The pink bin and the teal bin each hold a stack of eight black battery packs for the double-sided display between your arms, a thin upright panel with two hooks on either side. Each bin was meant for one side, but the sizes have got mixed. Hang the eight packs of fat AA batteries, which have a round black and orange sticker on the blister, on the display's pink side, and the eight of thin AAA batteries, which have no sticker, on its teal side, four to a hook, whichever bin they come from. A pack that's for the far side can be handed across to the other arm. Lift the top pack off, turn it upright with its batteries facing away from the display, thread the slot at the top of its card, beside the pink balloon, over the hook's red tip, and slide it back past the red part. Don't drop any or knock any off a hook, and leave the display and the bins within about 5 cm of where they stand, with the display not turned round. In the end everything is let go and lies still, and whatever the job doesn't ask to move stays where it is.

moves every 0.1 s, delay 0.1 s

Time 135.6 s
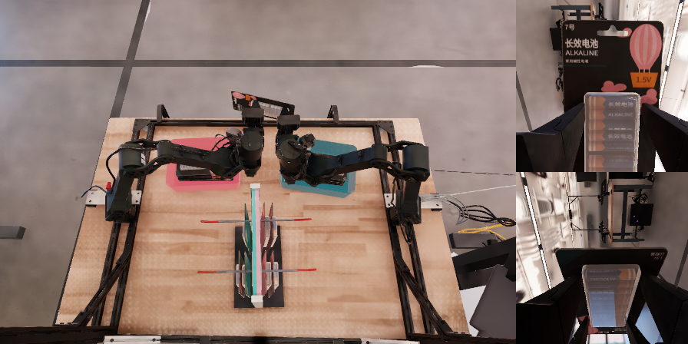C564 R513698395495501600500600499050 L494699402508502600501400502050

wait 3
R500500500500501500531
R500500500500501500531
R500501500500500500527
R500501500500500499508
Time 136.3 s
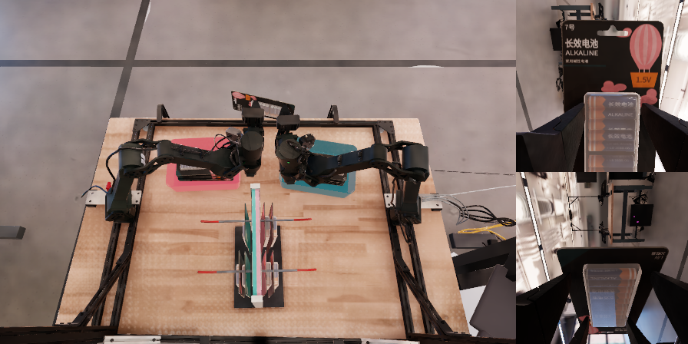C564 R513698395495501600500600499075 L494699402508502600501400502050

hold
hold
hold
R501500494
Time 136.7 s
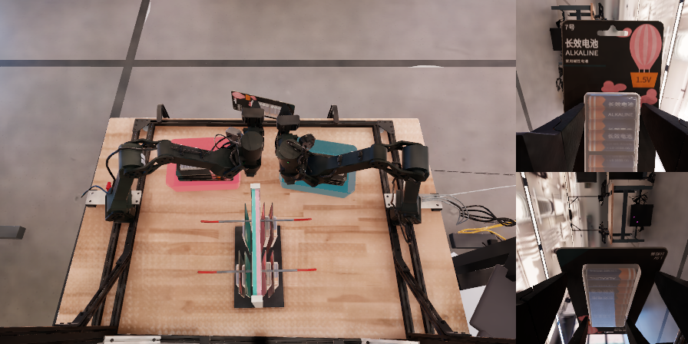C564 R513698395495501600501600499079 L494699402508502600501400502050

R501500488
R501500488
R502500489
R502500487
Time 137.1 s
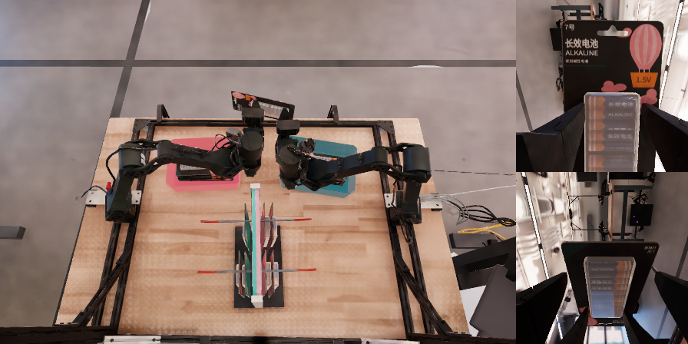C564 R513698391495501600501600499079 L494699402508502600501400502050

R501499488
R501500493500498497500 L495500497501497502490
R503502497500495493500 L489499494502494505490
R503503498500494491500 L486500493502492507490
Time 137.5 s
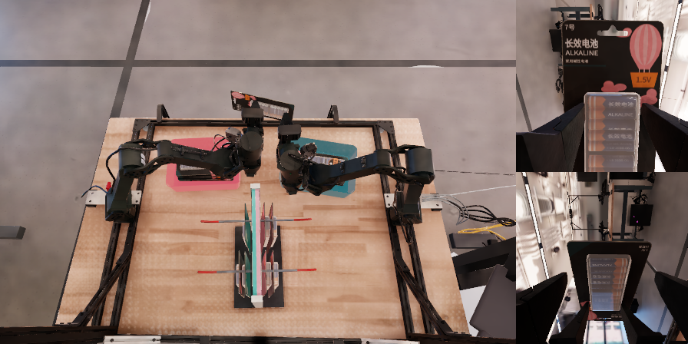C564 R513698387493501600503600499079 L493698402506501600503400501050

R502503498500494490500 L487501492501494507490
R502503498499494490500 L488501491500495508490
R502503497499494491500 L488501491500496508490
R502503498499494491500 L488500491500497507490
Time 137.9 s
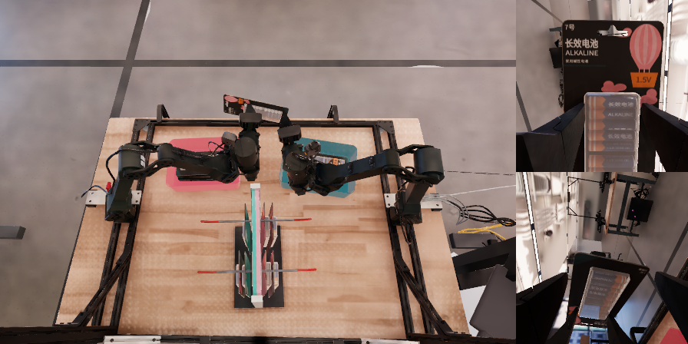C564 R514699386486503599516599499079 L488698399498500600512401500050

R503503498500494491500 L488501490500498507490
R503503498500494491500 L489501491500499506490
R503503498499494491500 L490500489500501506490
R503504498499494491500 L490500489500502505490
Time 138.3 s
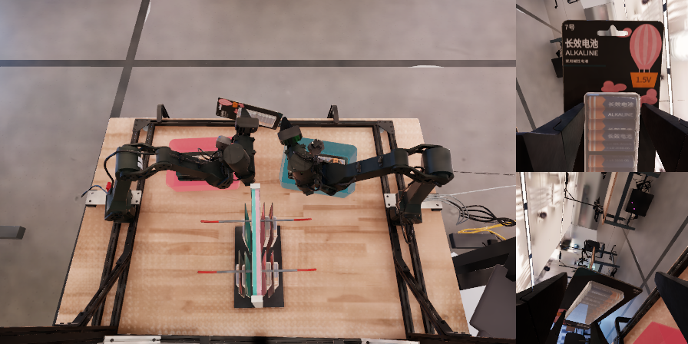C564 R515701385477507597529596500079 L483698395495499600523403500050

R502504497500493491500 L491501488500502505490
R503504498500493491500 L491500489500503505490
R503504498500494491500 L492500488500504505490
R503504498499494491500 L492500488501504504490
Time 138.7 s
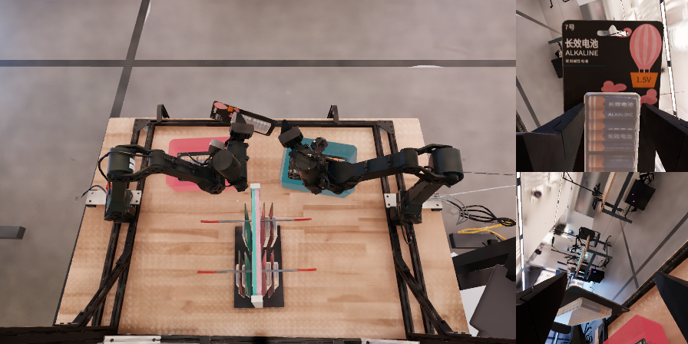C564 R516702384469512594540591502079 L479698391498499600530404499050

R503504498499494491500 L493500487501505504490
R503504498500493491500 L493500487501505505490
R503505498500493490500 L494501487501505505490
R504504498500494491500 L494501487501505505490
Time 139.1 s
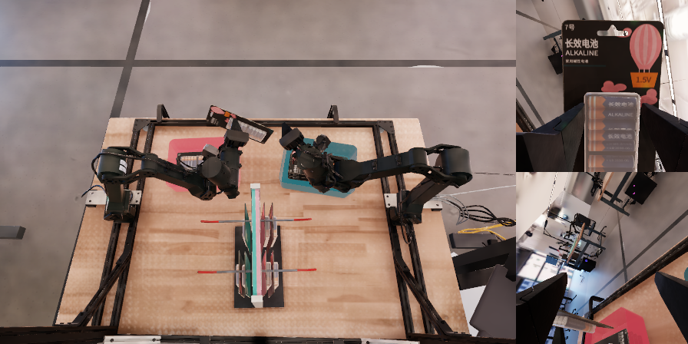C564 R517704383463517591551586505079 L476698386505497600535406496050

R504504498499494491500 L494501487501506505490
R504505499499494491500 L494501487501506504490
R503505498500493491500 L495500486501506504490
R503505498500493491500 L495500486501506505490
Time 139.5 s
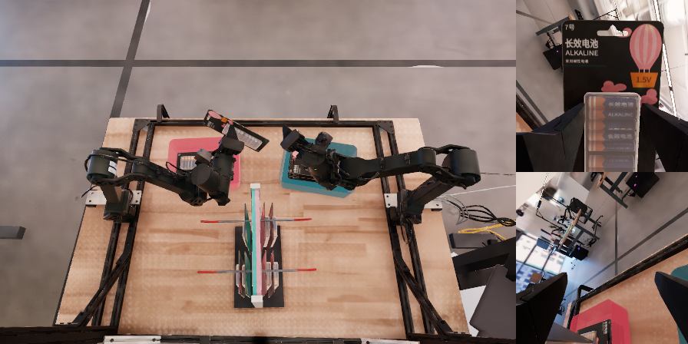C564 R519706382458523588561579508079 L474698380513496599540409492050

R504505498500493491500 L494501487501506505490
R504505498500493491500 L494501487502506505490
R504504498500493492500 L495501487502507505490
R504505498499493492500 L495501487501507505490
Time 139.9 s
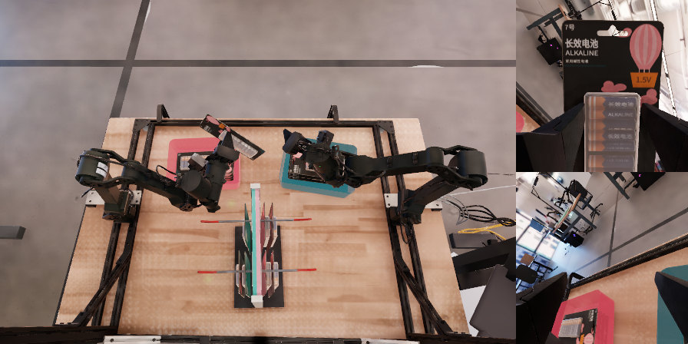C564 R520708381453529584568572514079 L472698376520496598544411487050

R504505498499493491500 L495501487501506504490
R504506498500493491500 L495501486502506505490
R504505498500494492500 L495500486502507505490
R504504499500493492500 L495501486501507505490
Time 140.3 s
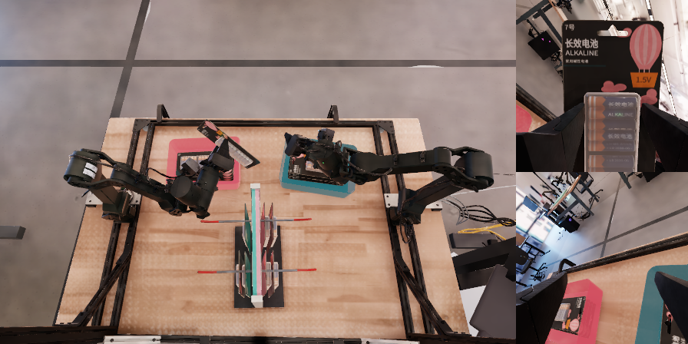C564 R522710380449536578575563520079 L469698369531495595549416480050

R504505499500493491500 L495501486501507504490
R504506499500493491500 L495501487502507504490
R504505498500493492500 L495501487502507505490
R504504498500493492500 L495501486502507505490
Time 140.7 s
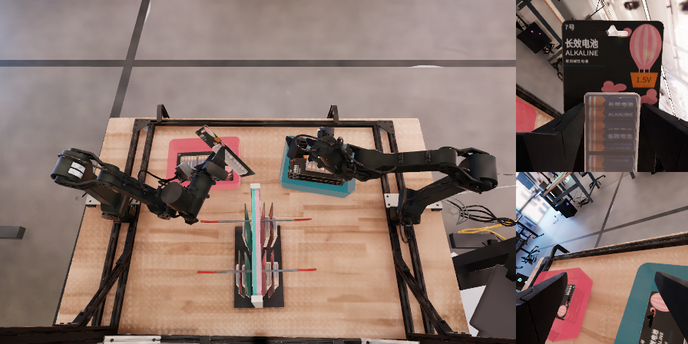C564 R524713380446543572580554527079 L467698364540495591552419473050

R504505498500493492500 L495501486502507505490
R504505499500493492500 L495501486502508505490
R504504499500493492500 L495501486502508505490
R504504498500492492500 L496501486502508505490
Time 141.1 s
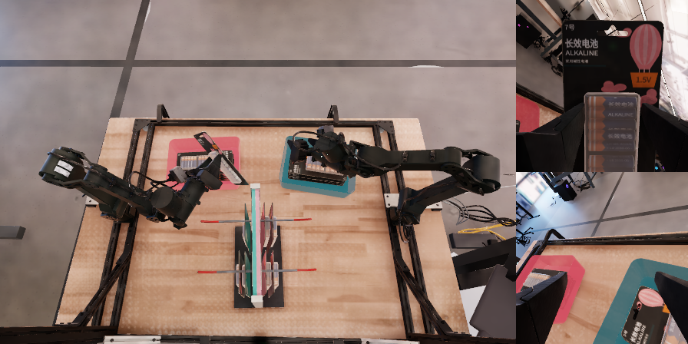C564 R526715379445550567582545535079 L465698358550496587554424465050

R505506498500492491500 L495501487503507505490
R505505498500493492500 L495501486503508505490
R504505499499493492500 L495501486503508504490
R504504499499492492500 L495501486503508504490
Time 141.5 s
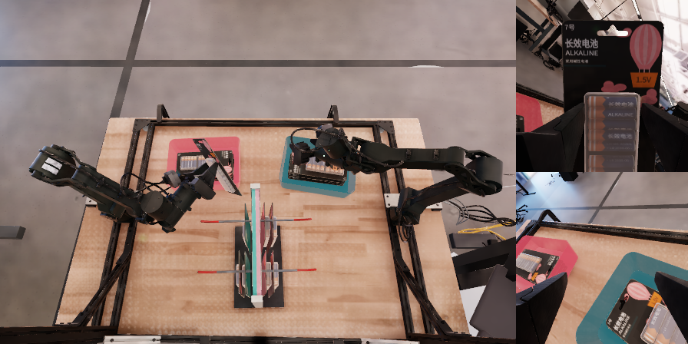C564 R527717378444556561583536542079 L463698353558496582555428457050

R504504498500492492500 L495501486503508504490
R504506498500492492500 L495501486504507505490
R505505498500492493500 L495501486504508505490
R505505499500492493500 L495501486504508504490
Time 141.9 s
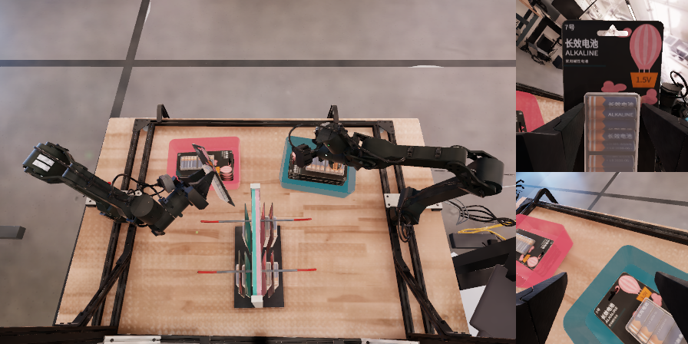C564 R530719378445564554581527552079 L461698347567496574554434447050

R505505498500493492500 L495502486504508504490
R504505498499492492500 L495501486504508504490
R504505499499492492500 L495501486505508504490
R505505499499492493500 L495501486505508504490
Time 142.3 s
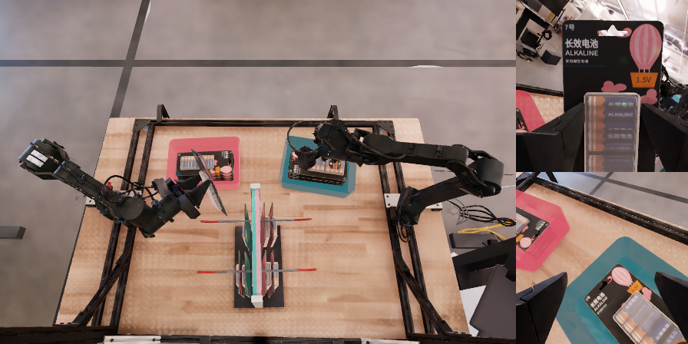C564 R532722377446570547578519560079 L459698341576496565550440438050

R505505498500492493500 L495501486505508504490
R505506499500492493500 L495501486505508503490
R504505498500492493500 L495501486505508503490
R504506498499491493500 L495501486505508503490
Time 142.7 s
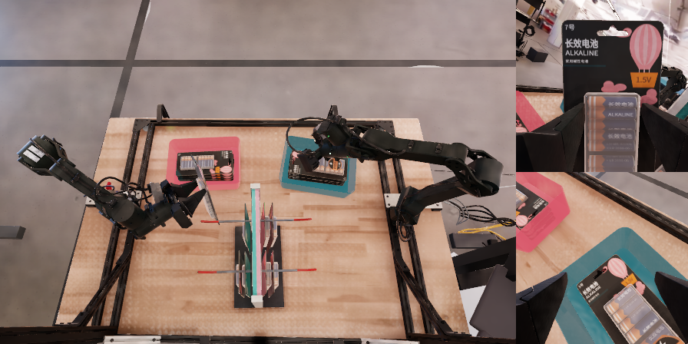C564 R534724376448576540572513568079 L457698336583495556546447428050

R505505499499491493500 L496502486505509504490
R505505499499492493500 L496502486505509503490
R505505498499492493500 L495502486506508503490
R505506498499491493500 L495501486506508502490
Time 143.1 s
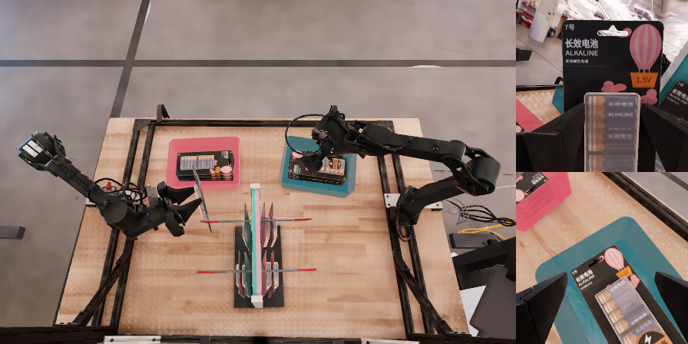C564 R536726376452581533565507576079 L455699330589495545539454420050

R505505499499491493500 L495501486506508502490
R505505499499491493500 L496501485507508503490
R505505499499492493500 L495501485507508503490
R504505498499492494500 L495501486507508502490
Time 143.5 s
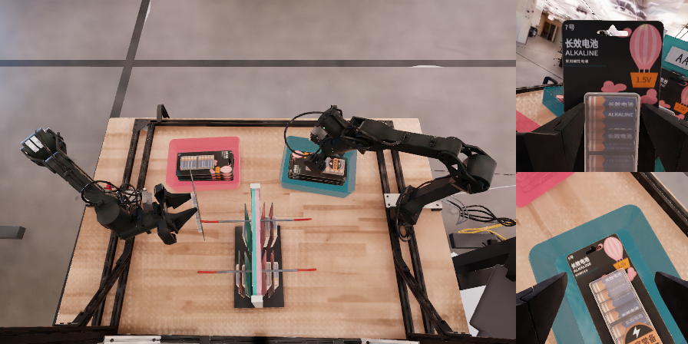C564 R538728375457586526555503583079 L453699324594494535530463412050

R505505499499491494500 L496501485507508502490
R505506499499491493500 L496501485507508502490
R505506498499491493500 L496501486507508502490
R502503499499495496500 L498502492504505501490
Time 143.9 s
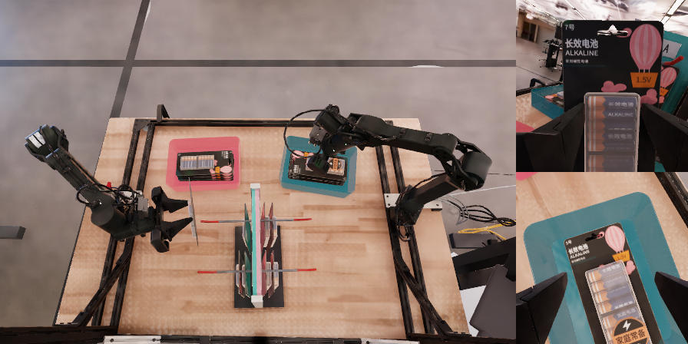C564 R540730375461590520546500589079 L451699319597494525522471407050

R503502499499495497500 L498502492504504501490
R503503499499494496500 L498501490506505502490
R504504499499493496500 L498501489507506502490
R503504499499494496500 L499501490506505501490
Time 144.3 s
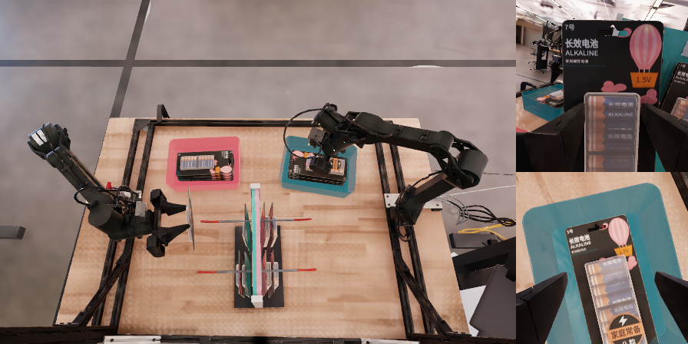C564 R542732374465593514538500593079 L450699315599494516515480403050

R502502500499496497500 L499500494503503501490
R502501500499496498500 L499501494504503501490
R502502500499496498500 L500501493505503502490
R502502500500496497500 L500501492505504502490
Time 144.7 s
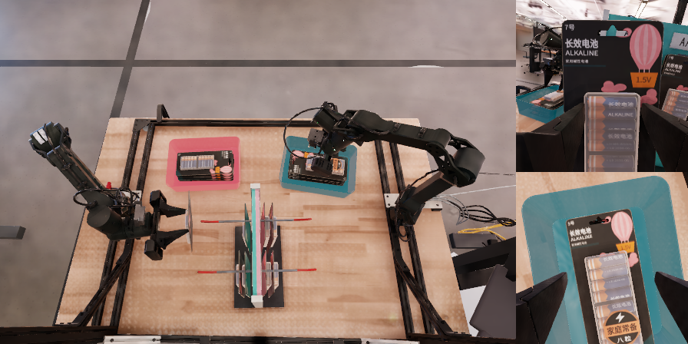C564 R543733374468594511532500595079 L450699312599495511510486401050

R502502499500496497500 L501501493505503502490
R502501499500497498500 L501501494505503501490
R501502499499497498500 L500500495504503501490
R501502500499497498500 L500501495504503501490
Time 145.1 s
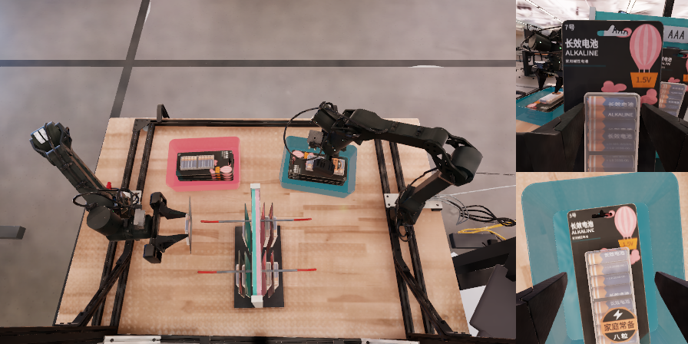C564 R543733373471595509527500596079 L450700309600496506506493400050

L500501496503501501490
R501501500500498499500 L502500497502501501490
R501501500500497498500 L503500496503501501490
R502501500499496498500 L504501497504501501490
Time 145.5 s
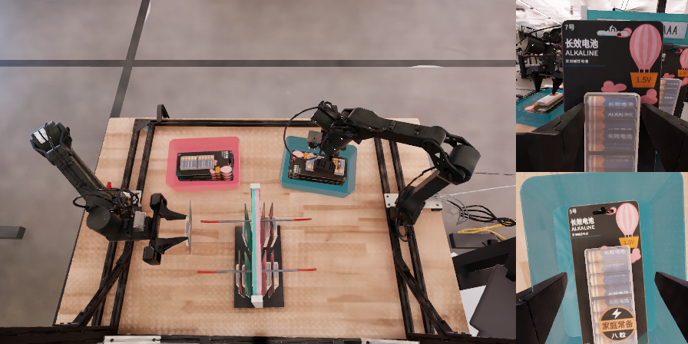C564 R544734373473596507525500597079 L450700308600497504504497400050

R502502500499496498500 L504501496504502502490
R502502499499496498500 L504500498
R501502499500496498500 L504501499
R501501500500496498500 L505500500
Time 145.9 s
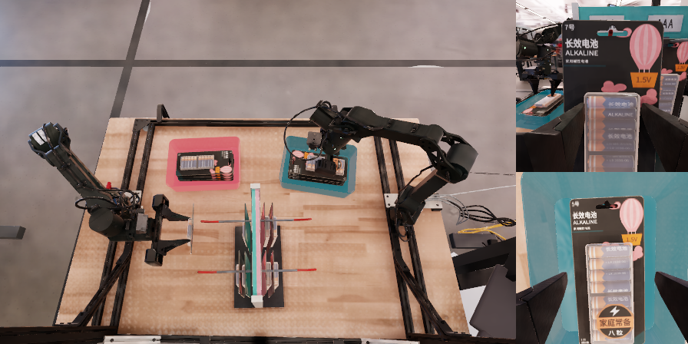C564 R545735373475597504519501598079 L452700307600499502502502400050

R501502500499497498500 L504500500
hold
hold
hold
